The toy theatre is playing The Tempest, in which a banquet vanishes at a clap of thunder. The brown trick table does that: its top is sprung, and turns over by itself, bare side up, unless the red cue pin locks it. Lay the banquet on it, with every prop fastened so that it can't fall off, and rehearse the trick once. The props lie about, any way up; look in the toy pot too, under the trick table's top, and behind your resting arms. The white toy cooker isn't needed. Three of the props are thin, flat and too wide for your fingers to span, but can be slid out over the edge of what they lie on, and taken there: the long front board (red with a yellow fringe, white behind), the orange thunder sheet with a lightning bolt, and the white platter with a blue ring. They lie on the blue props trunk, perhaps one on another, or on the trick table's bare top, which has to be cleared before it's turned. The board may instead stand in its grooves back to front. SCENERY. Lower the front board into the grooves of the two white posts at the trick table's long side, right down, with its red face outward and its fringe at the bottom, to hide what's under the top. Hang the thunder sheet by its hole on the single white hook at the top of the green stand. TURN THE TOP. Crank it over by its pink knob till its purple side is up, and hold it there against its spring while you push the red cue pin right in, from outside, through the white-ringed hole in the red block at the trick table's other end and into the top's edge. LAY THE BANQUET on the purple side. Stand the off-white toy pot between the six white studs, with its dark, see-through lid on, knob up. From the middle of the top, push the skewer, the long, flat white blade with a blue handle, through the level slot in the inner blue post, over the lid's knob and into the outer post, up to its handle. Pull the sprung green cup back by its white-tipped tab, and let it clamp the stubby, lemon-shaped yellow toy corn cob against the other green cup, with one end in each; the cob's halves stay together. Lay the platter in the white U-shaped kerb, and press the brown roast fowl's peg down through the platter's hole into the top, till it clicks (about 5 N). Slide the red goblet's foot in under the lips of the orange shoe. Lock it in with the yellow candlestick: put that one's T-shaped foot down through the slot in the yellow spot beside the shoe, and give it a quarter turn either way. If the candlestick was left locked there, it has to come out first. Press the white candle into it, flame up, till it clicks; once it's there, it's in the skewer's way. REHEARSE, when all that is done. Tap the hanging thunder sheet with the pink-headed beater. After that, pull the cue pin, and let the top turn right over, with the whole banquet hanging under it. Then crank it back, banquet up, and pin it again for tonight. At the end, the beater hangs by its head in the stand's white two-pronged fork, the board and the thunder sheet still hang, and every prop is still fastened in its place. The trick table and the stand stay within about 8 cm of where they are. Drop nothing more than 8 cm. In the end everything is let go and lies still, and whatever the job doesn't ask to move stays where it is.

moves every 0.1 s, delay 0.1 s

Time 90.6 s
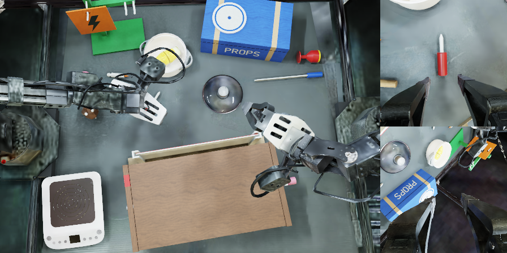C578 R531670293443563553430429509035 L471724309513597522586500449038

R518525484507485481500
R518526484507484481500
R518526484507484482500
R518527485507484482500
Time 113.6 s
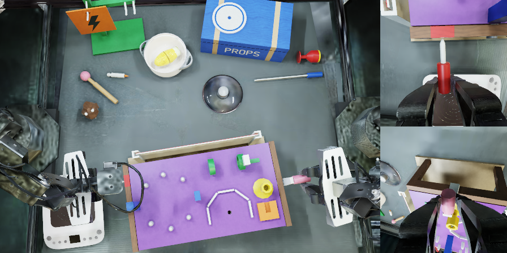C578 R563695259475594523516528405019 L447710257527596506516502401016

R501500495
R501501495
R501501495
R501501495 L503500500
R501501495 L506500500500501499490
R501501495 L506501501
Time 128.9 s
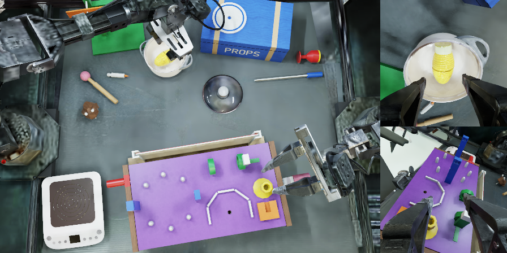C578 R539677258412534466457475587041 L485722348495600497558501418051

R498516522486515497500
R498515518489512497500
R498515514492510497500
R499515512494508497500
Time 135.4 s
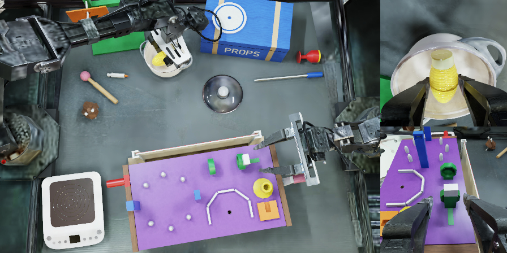C578 R536691270408536483482502598041 L483729346492600496554501416038

R487503501 L510462494501511496490
R490502501 L511464491501513496490
R490502501 L512462487500517496490
R492501502 L513460484500521495490
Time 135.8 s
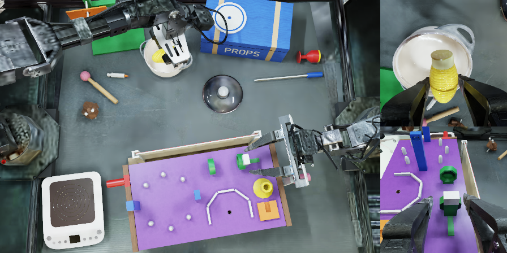C578 R532692269408535483482501598041 L485719343493600496539499408038

R495499502 L514462482500522495490
R497498503 L514466483500522495490
R498498502 L513469483499522496490
R499499502500501500475 L513470483499522495490
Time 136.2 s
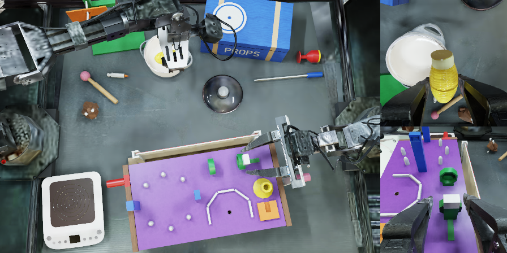C578 R530693269408535483482501598041 L489708335495600496508496400038

R499500502500501500475 L513471482499522495490
R499499501500501500487 L513472482500522495490
R500499499500500501495 L512473482500522495490
R500500499500500500495 L512474482499522495490
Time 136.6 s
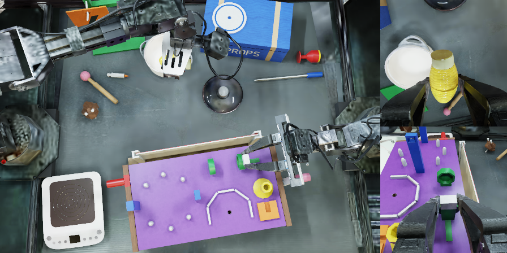C578 R530693270408535484484502599022 L491703330496600495483494402038

R500499499500500500495 L513474482499522495490
R500499499501499500505 L512475482499522495490
L512475482499522494490
L512476481499522494490
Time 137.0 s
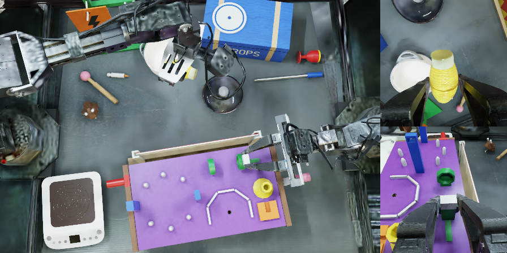C578 R530693270408535484484502599022 L495697323497600494453493412038

L512476481499522494490
L512477481499522494490
L512477480499523494490
L511478481499522495490
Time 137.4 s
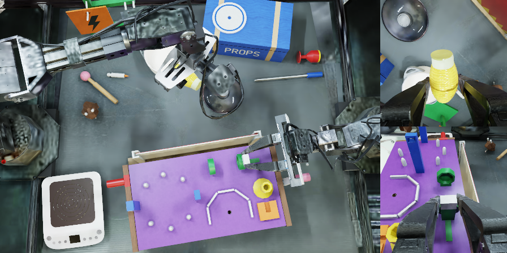C578 R530693270408535484484502599022 L498693317499600492433494426038

L511479480499522495490
L511480481499522495490
L511482481499522495490
L511484480499522495490
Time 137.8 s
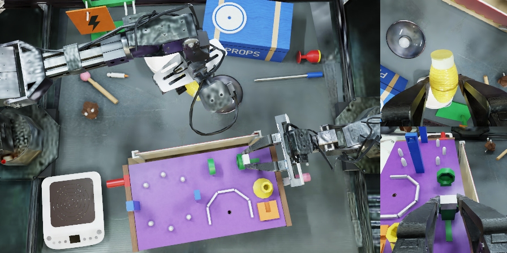C578 R530693270408535484484502599022 L501687311502600491414497448038

L511486480498522495490
L511489480498522496490
L511490480499522496490
L511492480499523497490
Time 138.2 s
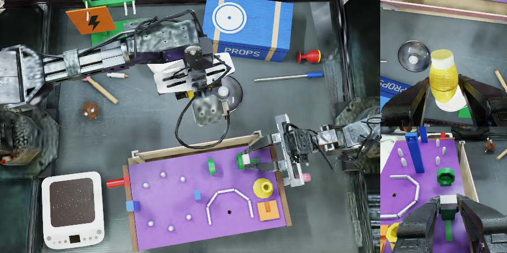C578 R530693270408535484484502599022 L505683305504599489403501474038

L511493480499523497490
L510493480498522497490
L510493481498522496490
L510493480498522496490
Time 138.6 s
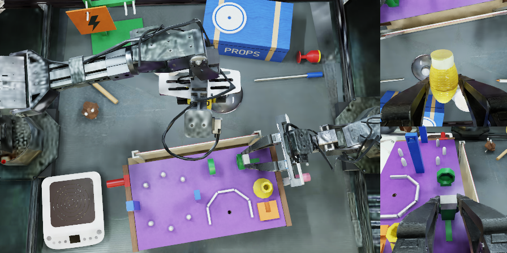C578 R530693270408535484484502599022 L508681299504599487400505503038

L511494481499522496490
L510494480499522497490
L510495480498522496490
L510495481498522496490
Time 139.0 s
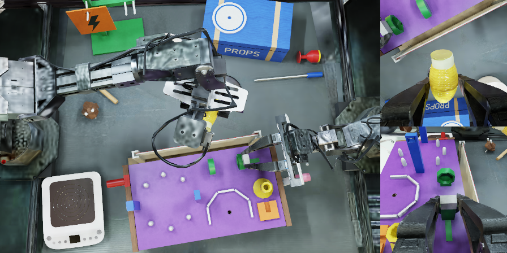C578 R530693270408535484484502599022 L511679292505599485405509530038

L510497481499522497490
L510497480499522496490
L509497479499523496490
L509498480498522496490
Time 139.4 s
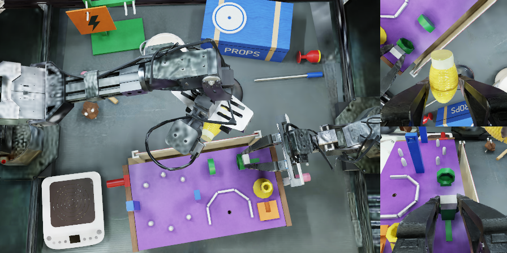C578 R530693270408535484484502599022 L514678286505598483418514556038

L509499480499522497490
L509500481499522496490
L508500479499523496490
L509502480499522496490
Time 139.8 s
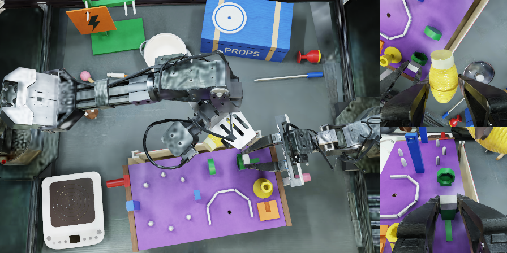C578 R530693270408535484484502599022 L518678280505598481438517576038

L508503480499522496490
L508507481499521497490
L507509483499519497490
L505509487499514498490
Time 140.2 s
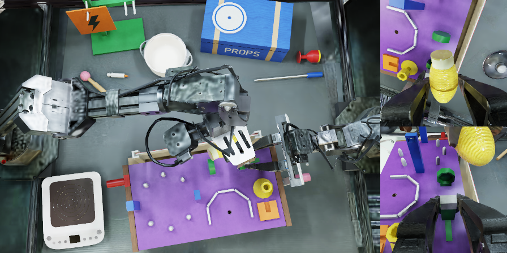C578 R530693270408535484484502599022 L521680274504598480461520590038

L505507490499511498490
L504506492499509498490
L503505493499508498490
L503505493499507498490
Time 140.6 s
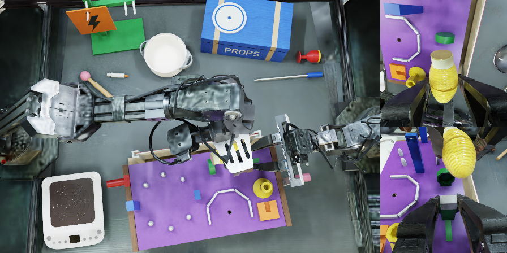C578 R530693270408535484484502599022 L523682271504598479476522595038

L502507492499507499490
L501509492499507500490
L501507494499505500490
L500505496499503501490
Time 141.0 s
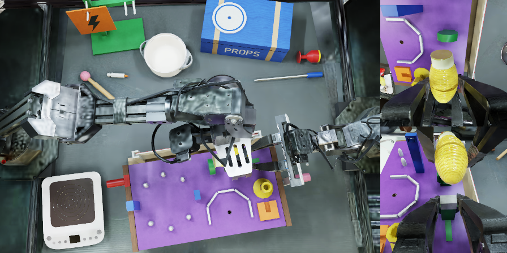C578 R530693270408535484484502599022 L523684269504597478483522596038

L499504497
L499501498
hold
hold
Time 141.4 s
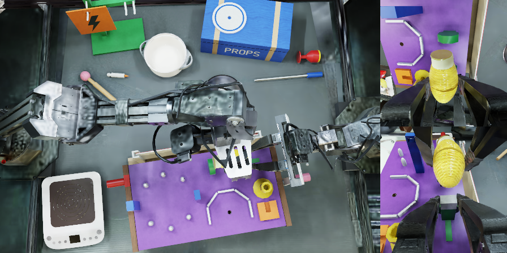C578 R530693270408535484484502599022 L523685269503597478485523596038

hold
R505499500
R509498501
R514499502
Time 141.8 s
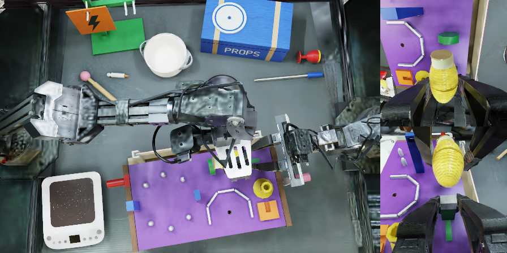C578 R530693270408536484484501599022 L523685268503597477485523596038

R515499501
R514499502
R510500501
R509499501
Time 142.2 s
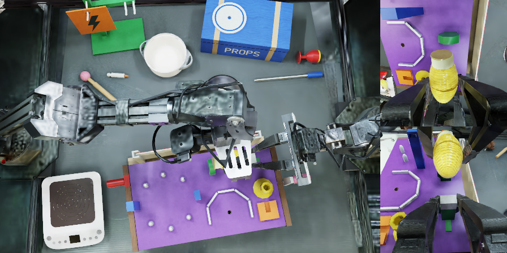C578 R534693271408536484483501599022 L523685268503597477485523596038

R510499501
R511499501
R511499502
R508499501
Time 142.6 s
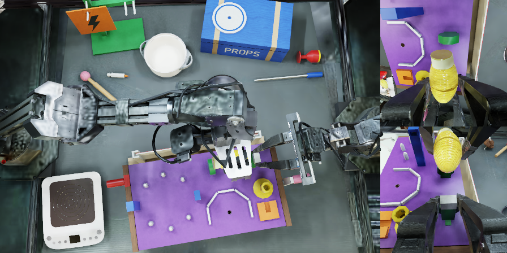C578 R536693271408536484483501599022 L523685268503597477485523596038

R506499501
R504499500
R504499500
R503500501
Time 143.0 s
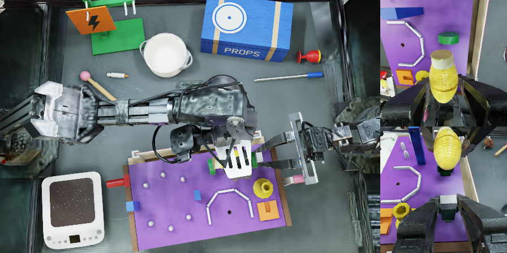C578 R537693271408536484483501599022 L523685268503597477485523596038

R503500501
R502499501
hold
hold
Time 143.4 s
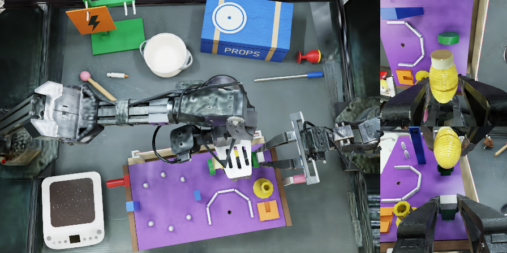C578 R538692271408536484483501599022 L523685268503597477485523596038

hold
hold
L503508499501500498490
L505516499502500497490
L506520500502499496490
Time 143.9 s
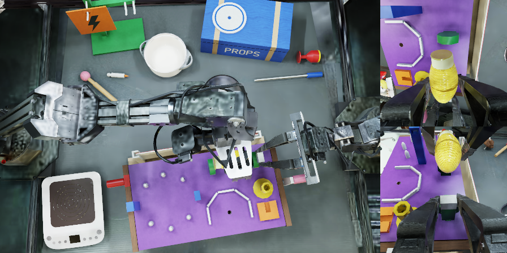C578 R538692271408536484483500598022 L524688268503597478485523596038

L504515499502499496490
L501512498501500497490
L499512499
L498510499
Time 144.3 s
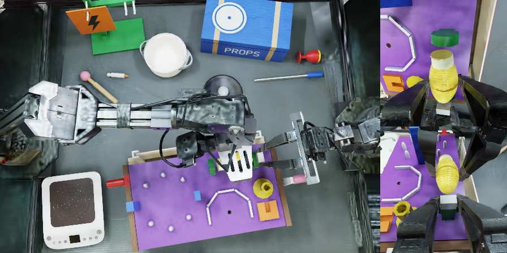C578 R538692271408536484483500598022 L526697268506598479485521596038

L498507499
L498503499
L497502499
L498500499
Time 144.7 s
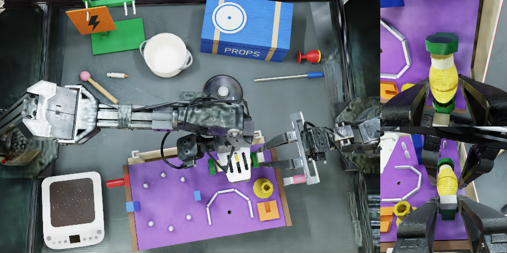C578 R538692271408536484483500598022 L526702268506598479485521596038

L498499499
L498501499
L497503498
L497503499
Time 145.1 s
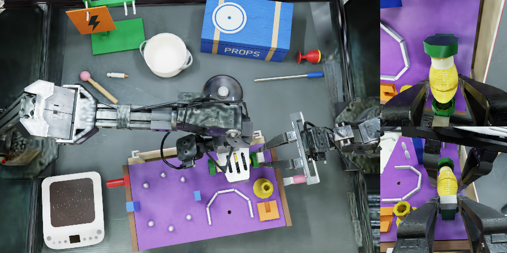C578 R538692271408536484483500598022 L526703268507598479485522596038

L497504499
L497504499
L497503499
L497503499
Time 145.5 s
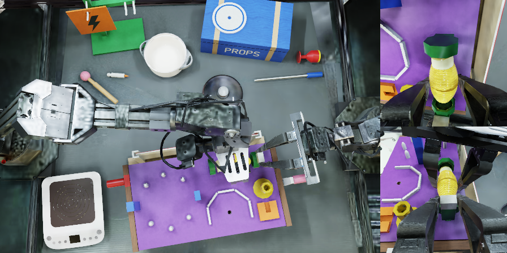C578 R538692271408536484483500598022 L526703268508597479485522596038

L497503499
L498503499
L498503499
L497503499
L498502499
L498503499
L496501498
L494498498
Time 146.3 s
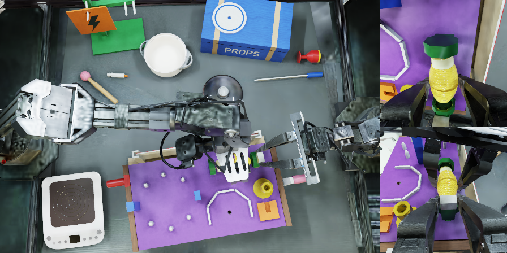C578 R538692271408536484483500598022 L526703268508597479485522596038

L492498498
L490498498
L493498498
L495497499
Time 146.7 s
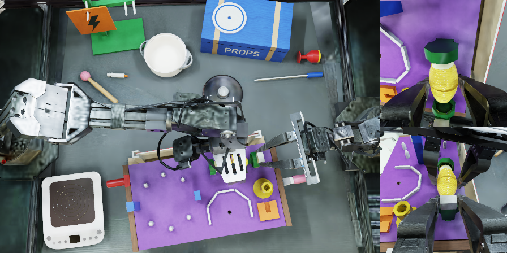C578 R538692271408536484483500598022 L525703268508597479485522596038

R497500500 L495498499
R494500499 L495498499
R491500499 L495497499
R489499499 L495497499
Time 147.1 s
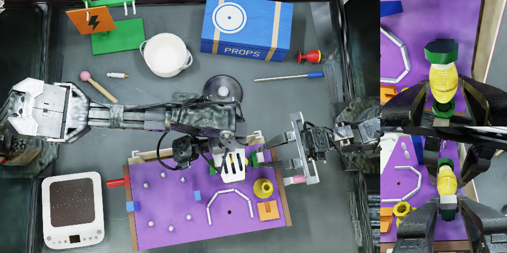C578 R538692271408535484483501599022 L525703268509597479485522596038

R488499499500501501500 L495498499
R488500499 L495498499
R491499499 L495498499
R494499499 L496498499
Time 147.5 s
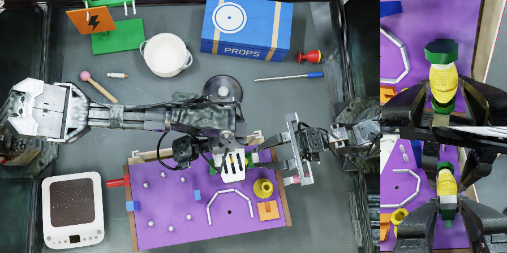C578 R535693271408535484484501599022 L525703268509597479485522596038

R496499499 L496498499
R496499499 L495497499
R496499499 L495497498
R496498500 L495497499
R497499499 L495498499
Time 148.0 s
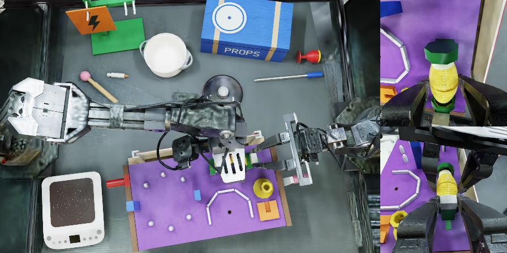C578 R534693271408535485484501599022 L525703268509597479485522596038

R498499499 L495498499
L495498499
L496498499
L495498499
R502500501 L496497499
R505499501 L496498499
R506500501 L496498499
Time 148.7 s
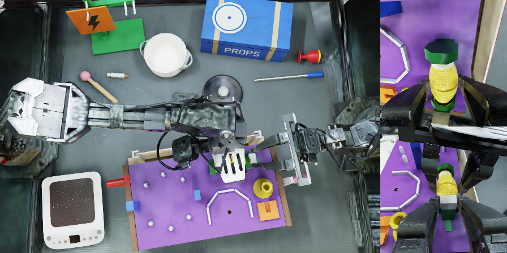C578 R534693271408535485484501599022 L525703268509597479485522596038

R505499501 L495496499
R505500501 L495495499
R502500500 L495496499
R498499500 L495496499
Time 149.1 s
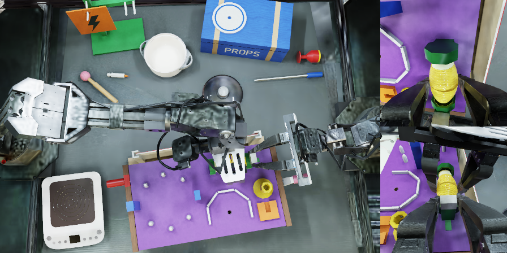C578 R534693271408535485484501599022 L525703268509597479485522596038

L495496499
L495496499
L495496499
L496496499
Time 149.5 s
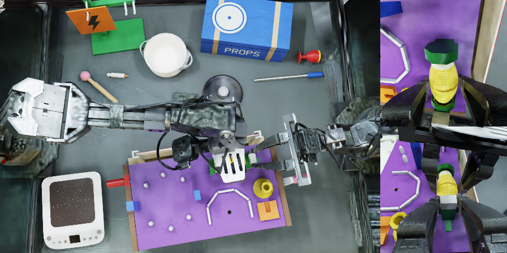C578 R534693271408535485484501599022 L525703268509597479485522596038

L495497499
L495496499
L495496499
L495497499
L495497499
R503500500 L495497499
R506499500 L495497499
R506499501 L495497499
R505500501 L496497498
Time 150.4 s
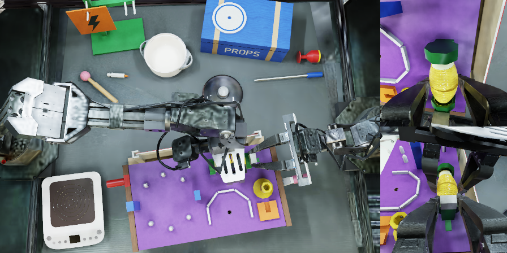C578 R534692271408535485484500599022 L525703268509597479485522596038

R504499501 L496498497
R501500501 L495498497
R498500500 L496497497
L495497497
L496498497
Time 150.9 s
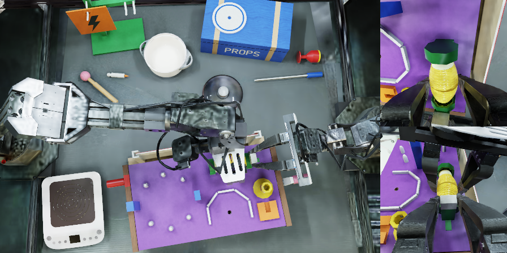C578 R534692271408535485484500599022 L525703268509597479485522596038

L495498497
L496498497
L496498497
L496498497
L496498497
L495498497
L495497497
L495498497
L495498496
L496498497
L495498497
L495498496500501501515
L496498497501501501515
L496497497501501501512
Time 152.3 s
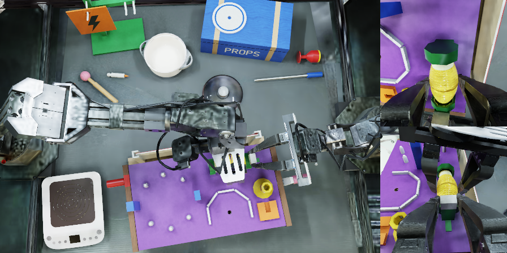C578 R534692270408535485484500599022 L524703268508598480485521597044

L499495499
L501495501
L502495502
L502495501
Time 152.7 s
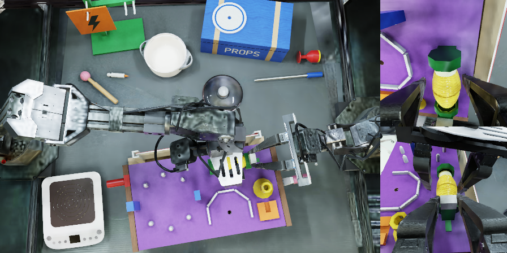C578 R534692270408535485484500599022 L523704267506598480486521597051

L502495501
L502495500
R498500499 L501496500
R496500500 L501497500
R495499499
R494499499
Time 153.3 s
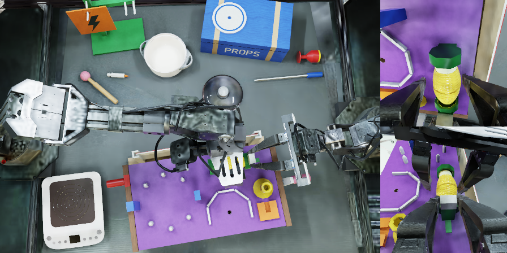C578 R533692270407535485484501599022 L523703267507598480486521597051

R496500499
R498500500
hold
hold
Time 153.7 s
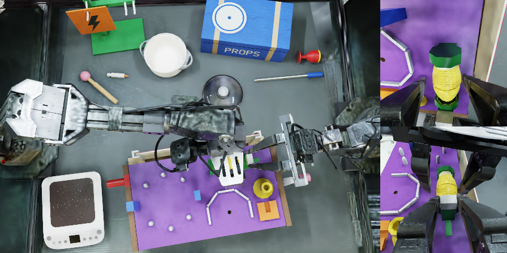C578 R532692270407535485484501599022 L523702267507598480486521597051

hold
hold
R499499500499499500520
R499499500500499500520
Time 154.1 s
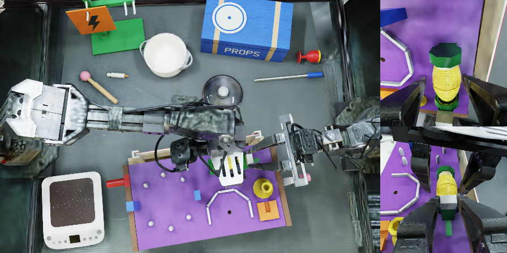C578 R532692270407534484484501599025 L523702267507598480486521597051

R501501501501500499512
R502503501
R502503500
R502502499
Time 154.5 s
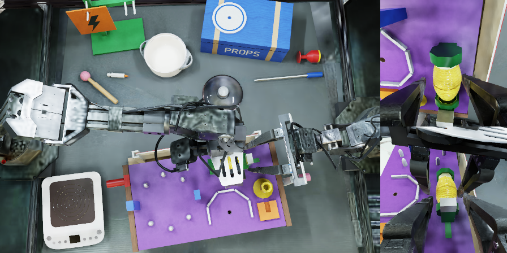C578 R531692270407534485484501599041 L523702267507598480486521597051

R501502500
R501502500 L500494503
L499488503
R508498501 L498482505
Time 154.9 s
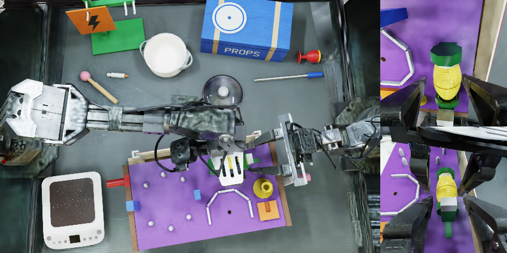C578 R532692270408535484484501599041 L523701267507598480486521597051

R513496502 L499480506
R516496502 L499481507
R513500501 L500487508
R512501501 L500492507
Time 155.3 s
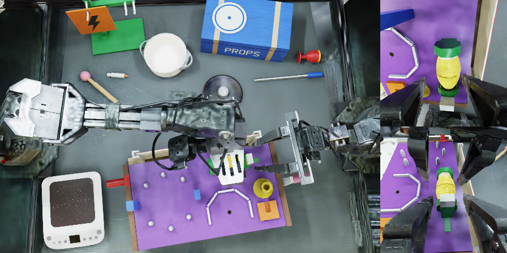C578 R535690271407534485484501599041 L523695267507598480487521597051

R511501500 L500497505
R511501500 L500500504
R510502500 L500500504
R510502501 L500500504
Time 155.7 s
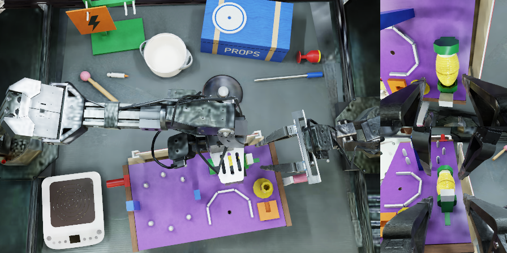C578 R538689271407534485484501599041 L523694268507598480487521597051

R510501501 L500499504
R508503501 L500500503
R505503500 L500501502
R503504500
